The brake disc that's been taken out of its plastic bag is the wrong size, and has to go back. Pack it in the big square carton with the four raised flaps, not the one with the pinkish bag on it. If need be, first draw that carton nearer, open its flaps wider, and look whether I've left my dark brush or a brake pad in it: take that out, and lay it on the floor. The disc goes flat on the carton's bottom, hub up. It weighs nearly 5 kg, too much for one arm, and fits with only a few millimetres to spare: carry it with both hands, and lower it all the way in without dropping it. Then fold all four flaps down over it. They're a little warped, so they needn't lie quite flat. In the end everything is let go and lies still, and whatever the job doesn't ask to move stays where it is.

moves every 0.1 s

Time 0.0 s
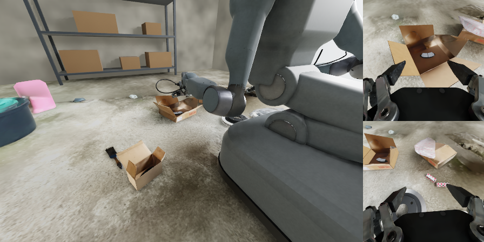C529 R629586533449562560574497567101e708516410 L493584499477559578596500529102e537539354

L503498500500502502460
L505496499501505505460
L509493498501509508460
L512493497500511510476e474488484
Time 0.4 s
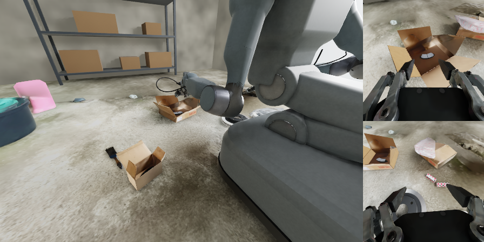C529 R629586533449562560574497567101e708516410 L496582499479556580598508520058e533537350

L515491498501512511488e472486483
L516491497501513512500
L517493496501514513500
L517493497501514513500
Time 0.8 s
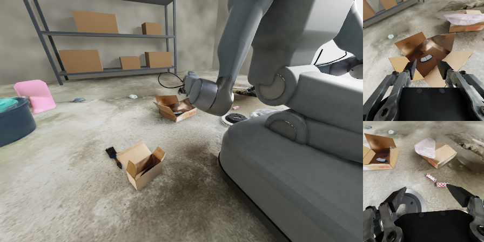C529 R629586533449562560574497567101e708516410 L501578498484551584597525503050e522532345

L517497496501514513500
L517498496501514512500
L517501495501514512500
L517500497501514513500
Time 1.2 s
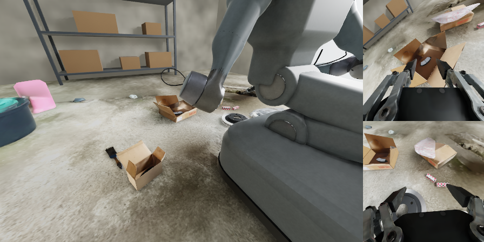C529 R629586533449562560574497567101e708516410 L506577497491548588590541487050e515527342

L517503496501514513500
L516503497501513512500
L514512496501513512500
L515517497501514513500
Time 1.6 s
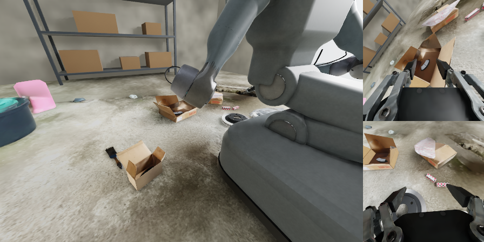C529 R629586533449562560574497567101e708516410 L514579496501545590575559470050e508523341

L513529495500513513500
L513533496501512512500
L507526496500507507500
L506526497499507507500
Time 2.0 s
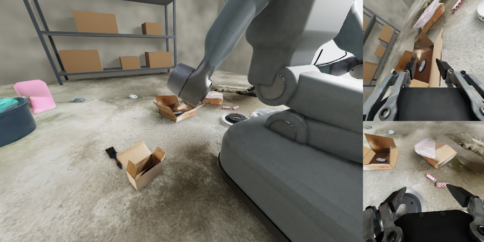C529 R629586533449562560574497567101e708516410 L519590495508545589560569460050e506522343

L510529500501510509500
L508526499500507507500
L506525502500505506500
L508523507501506506500
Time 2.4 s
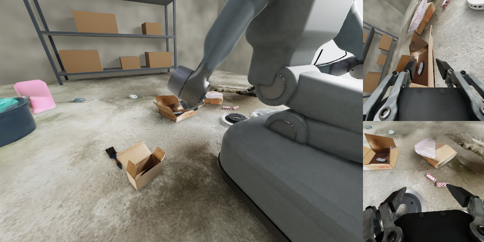C529 R629586533449562560574497567101e708516410 L522599495513544589547576455050e506524348

L506518504500504503500
L502513508
L502510513500501501500
L504509512
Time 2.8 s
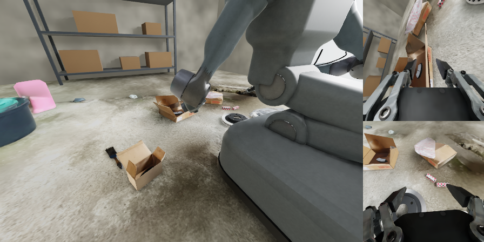C529 R629586533449562560574497567101e708516410 L523604498514545588545577454050e507527352

L502507509
L502506508
L503504508
L502505507
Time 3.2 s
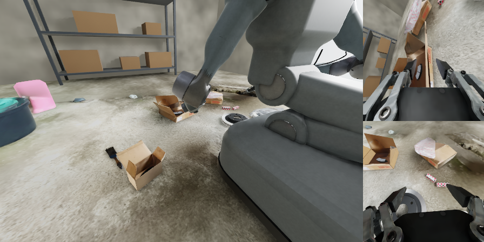C529 R629586533449562560574497567101e708516410 L524607502514545588544577454050e509529356

L502503505
L502503505
L502504506
L503504506
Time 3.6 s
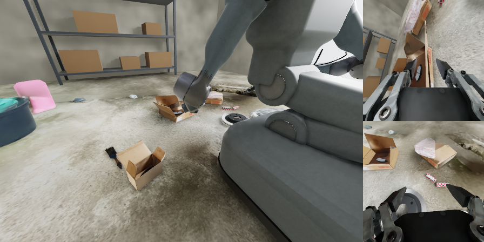C529 R629586533449562560574497567101e708516410 L524608504514545588544577454050e509530358

L502502503
hold
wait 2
L501501500500501501495
L501500500500500501495
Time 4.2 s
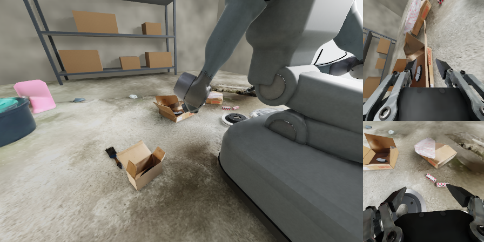C529 R629586533449562560574497567101e708516410 L524608505514545588543577453048e510530359

L500500500500500500490
L501500500500500500490
L500500500500500500490
L499500500500500500490
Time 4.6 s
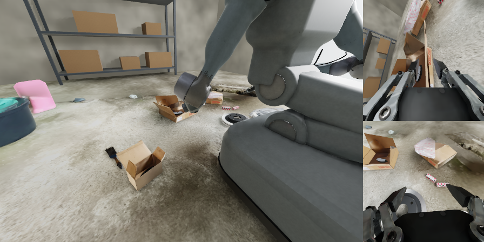C529 R629586533449562560574497567101e708516410 L525608505514545588543577453036e510530359

L500500500500500500490
L499500500500500500490
L499500500500500500490
L499500500500500500490
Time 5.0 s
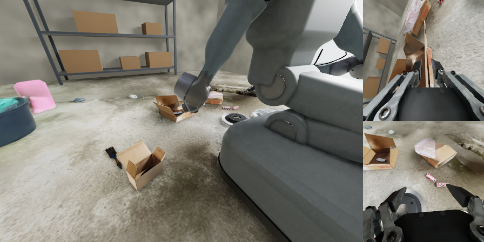C529 R629586533449562560574497567101e708516410 L525608505514545588543577453023e510530359

L500500500500500500490
L500500500500500500490
L500500500500500500491
L500500500500500500493
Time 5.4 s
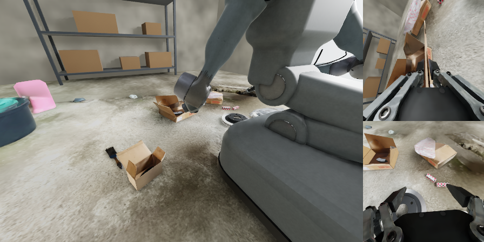C529 R629586533449562560574497567101e708516410 L525608505514545588543577453010e510530359

L500500500500500500494
L500500500500500500495
L500500500500500500495
hold
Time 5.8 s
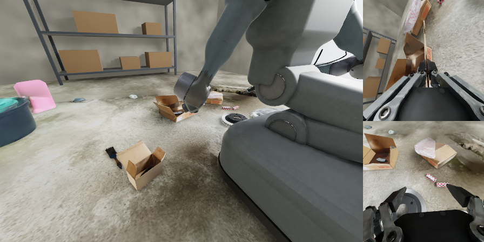C529 R629586533449562560574497567101e708516410 L525608505514545588544577453005e510530359

hold
hold
L500500500500500500505
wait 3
L500499498
L501498497
L504496490499501499500
L506495484
L509495478499503499500
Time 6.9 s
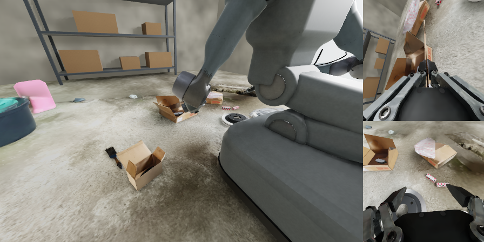C529 R629586533449562560574497567101e708516410 L525608500515547587543576452005e508528355

L512495474499504498500
L513494472498505497500
L514494472498504497500
L514494473499504498500
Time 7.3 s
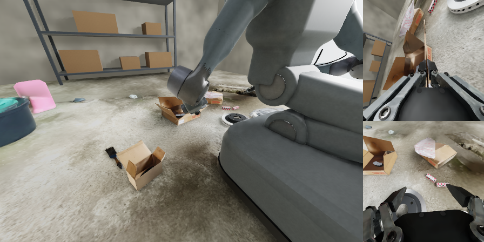C529 R629586533449562560574497567101e708516410 L529607489521549585543573447005e505523347

L515494472499504497500
L514494472498504497500
L513495472498504498500
L514494472498504498500
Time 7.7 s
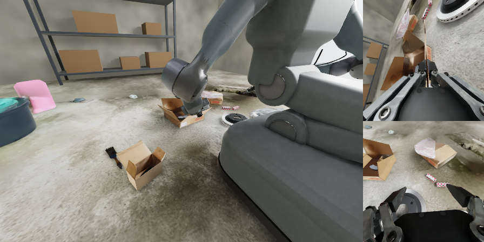C529 R629586533449562560574497567101e708516410 L533606477527551582542570442005e502518340

L514495471498504497500
L514494472499505497500
L513494472498504498500
L513494472498504498500
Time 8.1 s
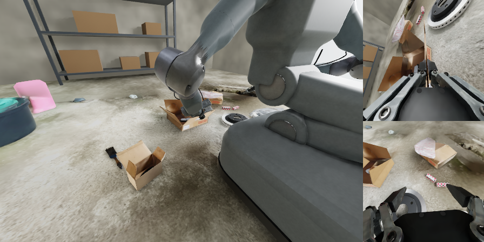C529 R629586533449562560574497567101e708516410 L537605465532553578540567437005e499511335

L514494472498504497500
L513495472498504497500
L514495472498504498500
L514495472498504498500
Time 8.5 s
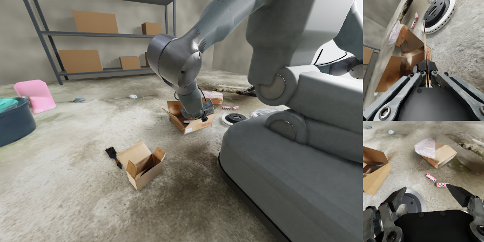C529 R629586533449562560574497567101e708516410 L541604454538555574538564433005e496504330

L515495472498504497500
L515495471498504497500
L514496473498504498500
L511496482499503499500
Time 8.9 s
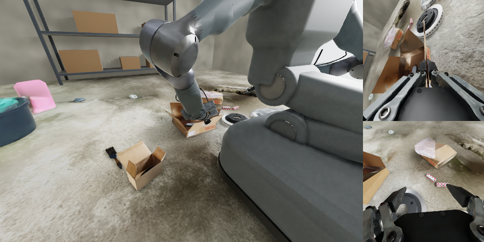C529 R629586533449562560574497567101e708516410 L545604444542557571537561430005e494498328

L510496486499503499500
L509496486499503498500
L510497485499503498500
L509498487
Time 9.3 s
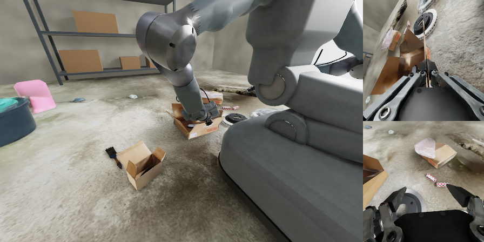C529 R629586533449562560574497567101e708516410 L547603438545558568535559427005e492495327

L507497493
L506498494499501499500
L505498494
L506499492499502499500
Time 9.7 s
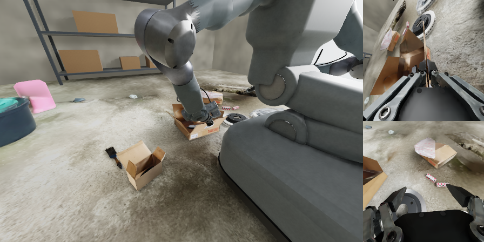C529 R629586533449562560574497567101e708516410 L548603436546558567535558426005e492494326

L506499491
L505499493
L505500495
L505501497
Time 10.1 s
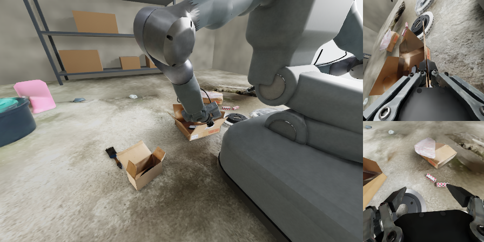C529 R629586533449562560574497567101e708516410 L549603434546558567534558426005e492493326

L505501497
L505500497
L504500498
L504500498
L504500498
L504500498
L504500498
L504500498
L503500498
L503500498
L503500499500501499540
